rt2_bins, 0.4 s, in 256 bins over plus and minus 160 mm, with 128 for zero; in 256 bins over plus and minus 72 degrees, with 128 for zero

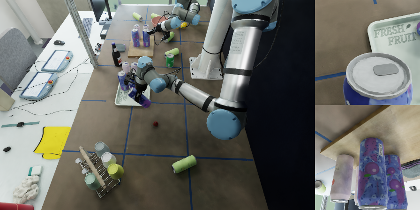R 487 -251 199, 67 -52 -53, 61 79 0, 88. L 530 463 151, 21 -2 -98, -20 -98 -2, 66. Camera 379 1110 1009, 2 -57 -82, -100 -3 -1

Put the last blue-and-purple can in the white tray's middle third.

0 128 128 128 128 128 128 0 128 58 127 119 87 128 182
